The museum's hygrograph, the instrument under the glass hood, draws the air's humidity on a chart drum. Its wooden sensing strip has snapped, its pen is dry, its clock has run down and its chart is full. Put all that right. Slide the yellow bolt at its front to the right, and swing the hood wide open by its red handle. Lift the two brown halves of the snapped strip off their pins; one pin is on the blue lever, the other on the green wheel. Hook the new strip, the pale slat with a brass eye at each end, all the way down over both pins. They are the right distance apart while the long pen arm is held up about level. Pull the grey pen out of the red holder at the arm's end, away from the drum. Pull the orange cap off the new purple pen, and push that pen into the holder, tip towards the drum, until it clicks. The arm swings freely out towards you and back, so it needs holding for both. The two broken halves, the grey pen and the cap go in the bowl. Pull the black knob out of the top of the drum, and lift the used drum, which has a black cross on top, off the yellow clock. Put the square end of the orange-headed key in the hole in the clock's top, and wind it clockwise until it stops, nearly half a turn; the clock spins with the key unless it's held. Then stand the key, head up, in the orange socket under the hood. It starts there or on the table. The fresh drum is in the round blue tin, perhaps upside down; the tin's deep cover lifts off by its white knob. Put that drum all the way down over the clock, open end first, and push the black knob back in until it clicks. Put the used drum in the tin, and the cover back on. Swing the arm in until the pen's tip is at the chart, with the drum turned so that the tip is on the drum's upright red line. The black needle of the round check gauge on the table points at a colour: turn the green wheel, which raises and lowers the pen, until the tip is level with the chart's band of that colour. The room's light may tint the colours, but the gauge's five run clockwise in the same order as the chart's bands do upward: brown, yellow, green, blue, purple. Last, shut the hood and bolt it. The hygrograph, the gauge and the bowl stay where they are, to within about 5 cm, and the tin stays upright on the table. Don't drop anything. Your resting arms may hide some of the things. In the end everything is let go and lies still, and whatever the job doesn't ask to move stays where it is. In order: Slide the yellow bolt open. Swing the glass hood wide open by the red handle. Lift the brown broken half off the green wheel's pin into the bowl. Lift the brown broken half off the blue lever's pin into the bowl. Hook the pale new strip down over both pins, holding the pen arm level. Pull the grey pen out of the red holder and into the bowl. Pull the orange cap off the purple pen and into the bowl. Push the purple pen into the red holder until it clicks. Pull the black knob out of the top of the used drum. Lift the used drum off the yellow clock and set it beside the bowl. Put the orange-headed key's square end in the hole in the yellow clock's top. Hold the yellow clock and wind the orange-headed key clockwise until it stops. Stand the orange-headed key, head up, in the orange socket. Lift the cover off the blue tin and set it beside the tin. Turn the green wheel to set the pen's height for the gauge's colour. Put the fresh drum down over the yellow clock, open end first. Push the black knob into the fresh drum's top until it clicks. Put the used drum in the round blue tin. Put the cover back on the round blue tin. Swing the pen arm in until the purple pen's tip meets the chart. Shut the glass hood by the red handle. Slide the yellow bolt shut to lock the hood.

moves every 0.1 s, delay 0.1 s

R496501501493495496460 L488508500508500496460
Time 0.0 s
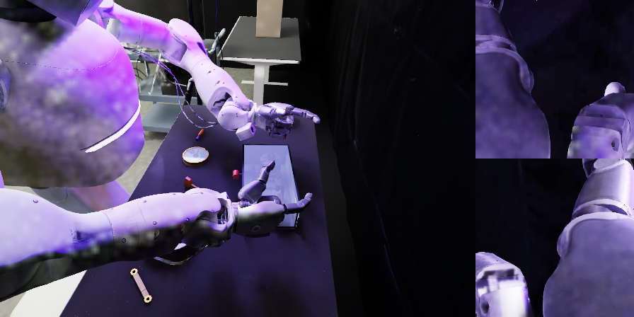C539 R527619369552496586427446542094e425579299 L539603409538476411587542526094e450579497

R492503503486491492460 L477516499516501492460
R490504503481488488479 L468523500522501489486
R487505504477484486494 L461527500526502486500e488500515
R487504503476484486500 L459528500528502486500e488499514
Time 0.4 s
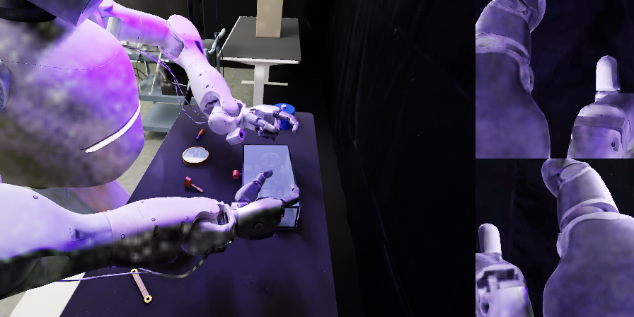C539 R523621371535514593412472537046e426576298 L525612408533501406593517533052e448577501

R487504503477484486500e500490496 L459530501528501486500
R487504504476484486500e500491497 L459528501527501485500
R487505503476485486500 L459528500527501486500
R487505504476484486500 L454536502532500484500e468523515
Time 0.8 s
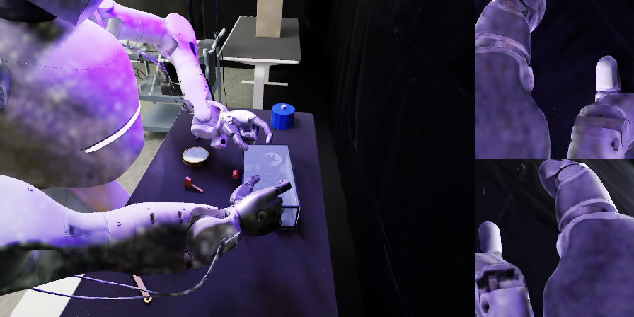C539 R517623373518542589402504518046e428570297 L509623407533528410594488531052e443579505

R487504504476484486500 L448540503537500481500e475516511
R487504504477484486500 L447545503537500479500e477518507
R487504504477484486500 L447548503536500478500e462532506
R487504505476484486500 L456542503530500481500e457536504
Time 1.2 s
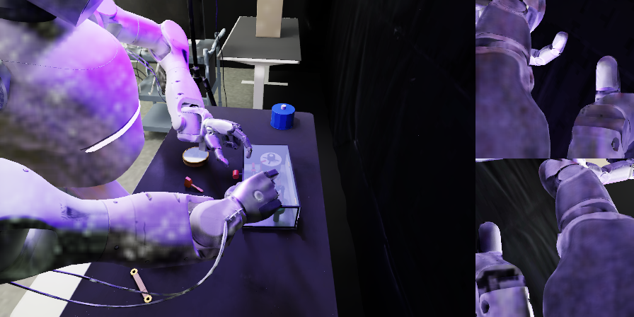C539 R511625374510569572404527487046e430562297 L495636406536551422592465520052e434586508

R488504505476484486500 L466535504523499485500e457534502
R487504504476484486500 L481522505514498491500e469523500
R487504504476484486500 L494508503503499499500
R487505505476484486500
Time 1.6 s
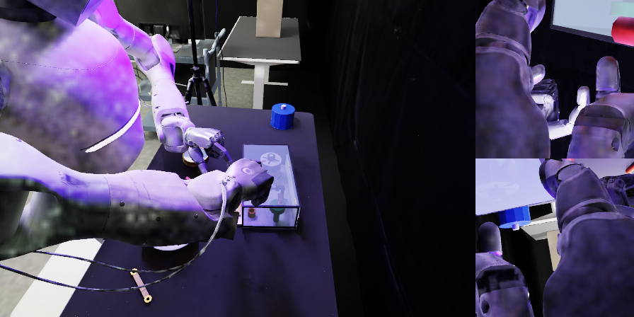C539 R505628376513589544419535453046e433552298 L487645408544561434586450512052e423594508

R487506505477484485500
R487507505477484486500e505484507 Le485509499
R487509505476484486500 Le482511499
R487512505476484486500
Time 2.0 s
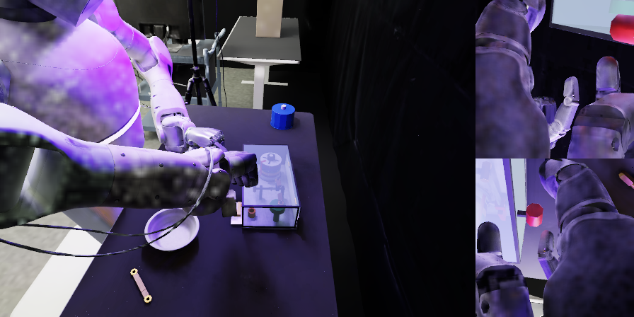C539 R499631378527595515442528423046e436544302 L487645408545561434586450512052e420596508

R486515505476484486500
R487521505477484486500
R488526505479485488500 Le480511498
R490521504485489491500 Le479512497
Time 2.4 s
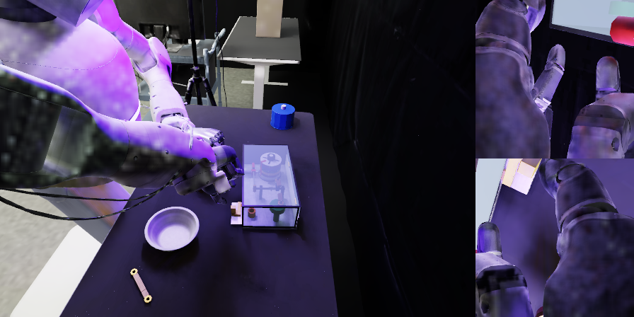C539 R493640380546588491467507406046e441539310 L487645408545561434586450512052e419597508

R493515503490493494500e515490527
R497508501495497497500e510489520
hold
hold
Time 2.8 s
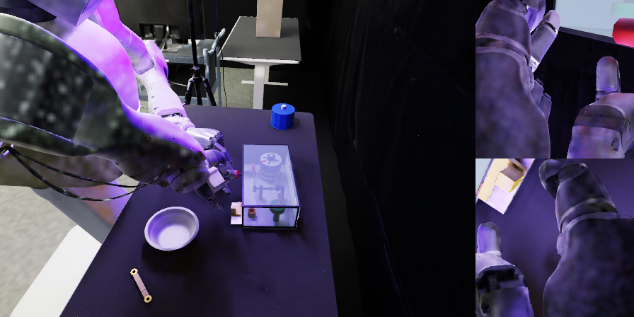C539 R491644381551585486473501404046e445537317 L487645408544561434586450512052e416599507

hold
hold
hold
hold
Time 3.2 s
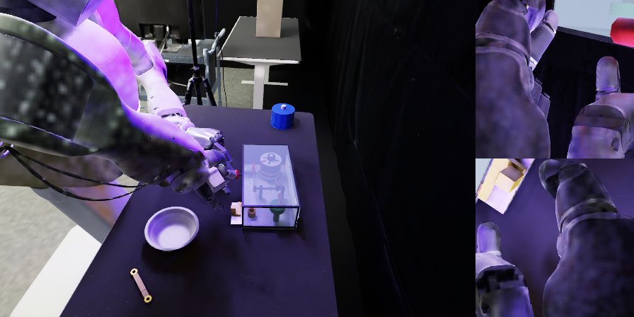C539 R491644381551585486473501404046e446538317 L487645408544561434586450512052e415599507

hold
R505511504
R511522507
R507526506e513512524
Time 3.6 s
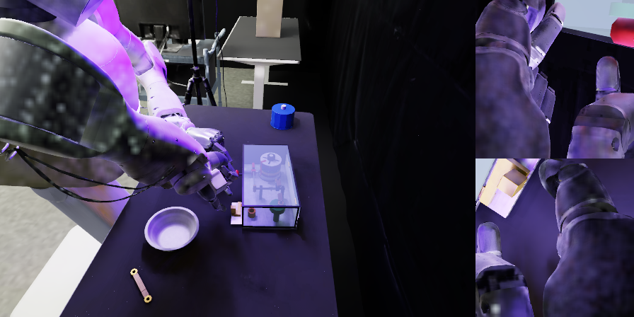C539 R494649382551585486473501404046e447540320 L487645408544561434586450512052e414599507

R503527503e512510525
R501517494
R499506486
R500501485e500492504
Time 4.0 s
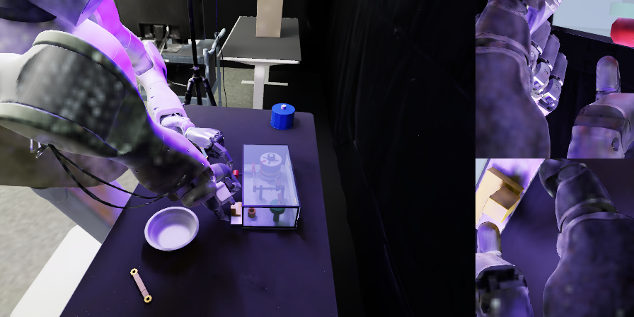C539 R495656380551585486473501404046e450543325 L487645408544561434586450512052e414599507

R500500487e502489508
R500500492
R500500495
R500500497
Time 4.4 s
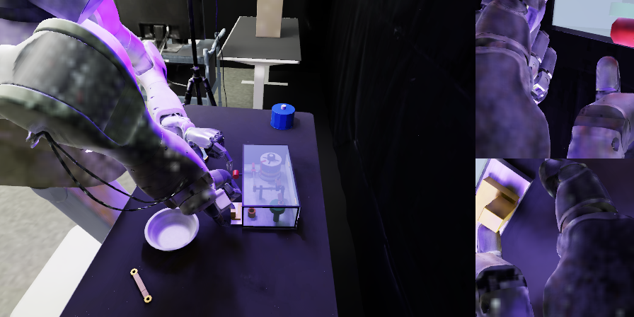C539 R495656376551585486473501404046e450540327 L487645408544561434586450512052e414599507

Re502496506
Re502496507
hold
hold
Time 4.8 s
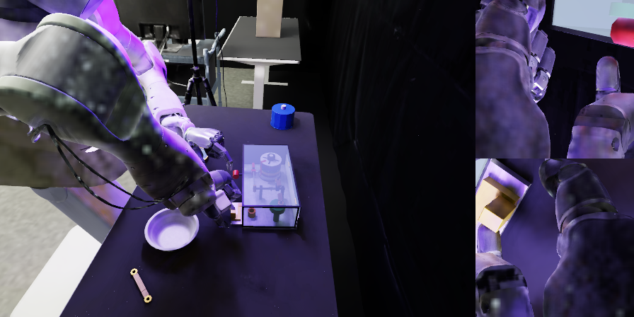C539 R495656376551585486473501404046e451539328 L487645408544561434586450512052e415599507

hold
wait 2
R498489502499500500482 L515501499502505493500
R497478504499500500482 L529502499504510486500
R501471482504506503495 L533501501503499491500
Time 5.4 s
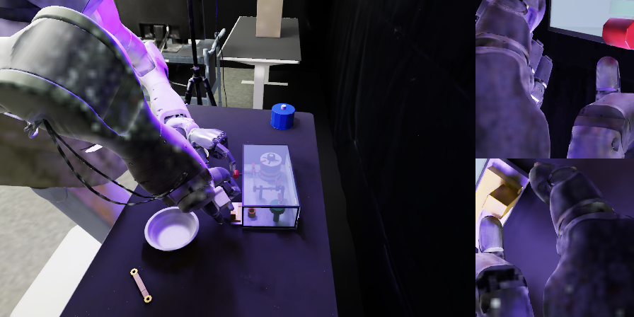C539 R494651377551585486473500404027e448536325 L493646408545558433581441503052e417600505

R504468459509512507500e478473470 L534501502503487498500
R508473460513519510500e478483469 L521497503493485503500
R510479470517524513500 L509493505482485506500e480518486
R511486479518525514500 L506486505480489505500e477517487
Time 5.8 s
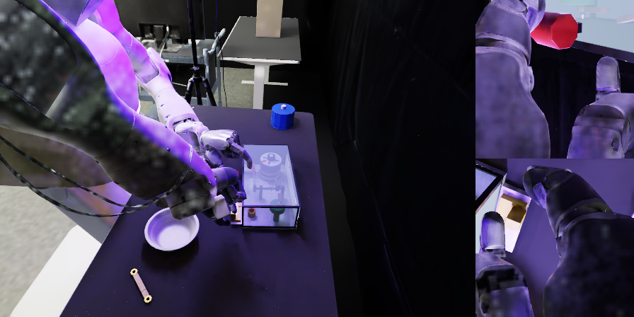C539 R496640361533594491447511416027e441530315 L502645409557553438580445526052e417604500

R512490485518526513500 L507476504480492501500
R511493489518526513500 L512468503489495500500
R511495490518525514500 L517465501497498500500
R510496491517524514500 L516470501e497503497
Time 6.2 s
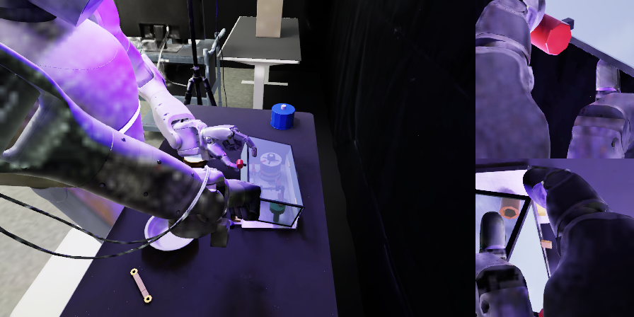C539 R502637356512599509416515447027e436534305 L507632410561543433578452540052e413608497

R510496492516523513500 L513478501e494506495
R507497494512517509500 L507490501
R504498495508512506500 L503497501
R502499498504506503500
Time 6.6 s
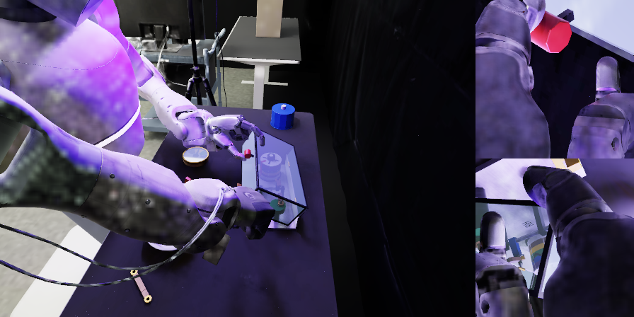C539 R505635353502597526404509475027e434538301 L510627410561543433578452541052e412608497

Le496503497
Le496503497
hold
hold
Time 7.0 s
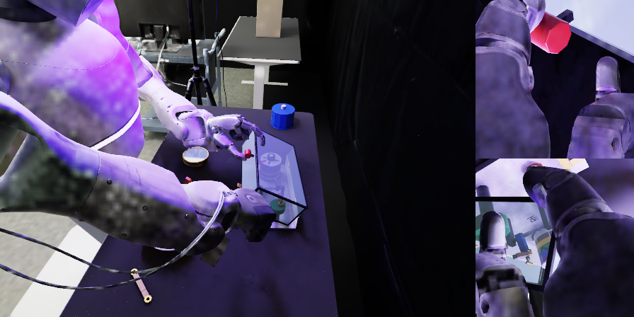C539 R505635353502596527403508476027e433538300 L510627410561542433578452541052e412609496

hold
hold
hold
hold
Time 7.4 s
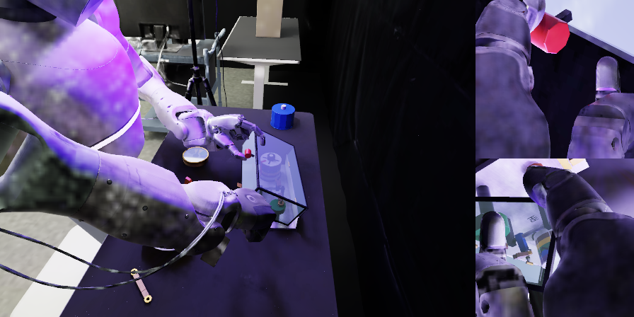C539 R505635353502596527403508476027e433538300 L511627410561542433578452541052e412609496

hold
L500497497508505497467
L500494495515510493467
L502490495520514490491
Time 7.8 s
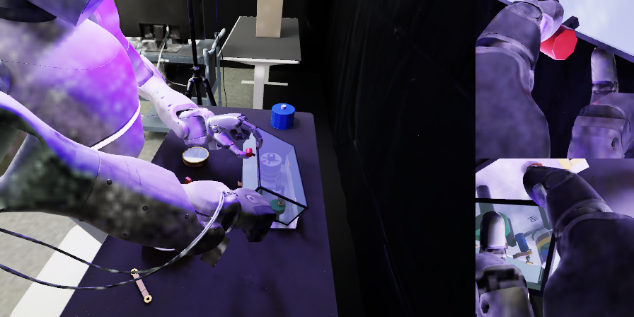C539 R505635353502596527403508476027e433538300 L511625409559547434578444529023e415606498

L502489493525517489500
L513482493522509495500
L525476496517498500500e531482503
L535474497509498512500e538480497
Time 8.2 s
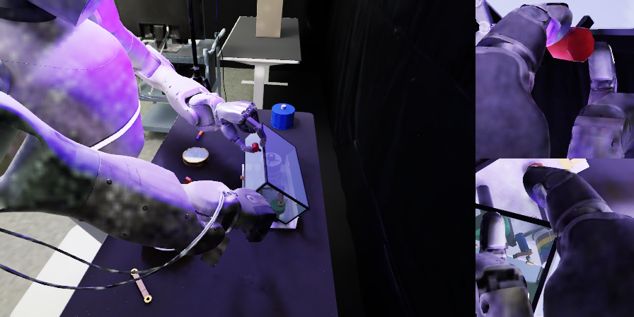C539 R505635353502596527403508476027e433538300 L516619407555564445576435499020e425599501

L542475499504499525500
L546479498502499530500
L547485497501500531500
L547492497500500526500
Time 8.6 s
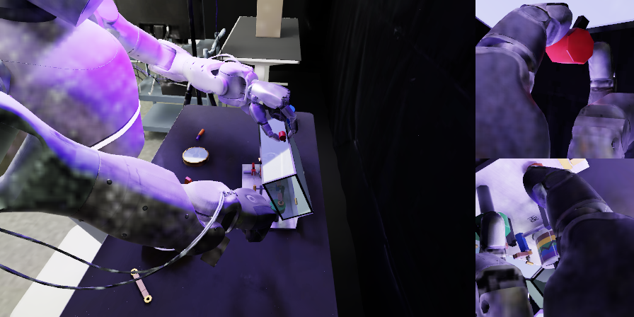C539 R505635353502596527403508476027e433538300 L536612407522583449597474499020e443592492

L547497497500500522500
L541502496500501514500
L536505496500501506500
L528508497
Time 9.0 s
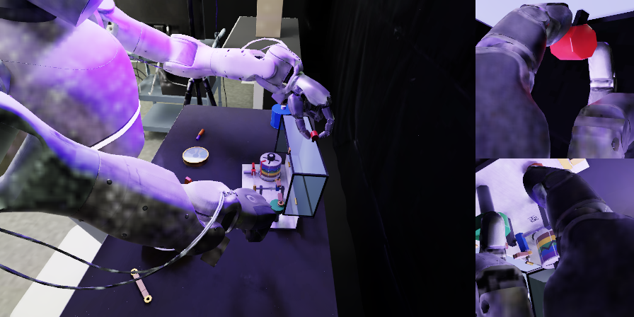C539 R505635353502596527403508476027e433538300 L554613407502586449600496498020e457583477

L522507497
L516506497
L512505497
L506503498
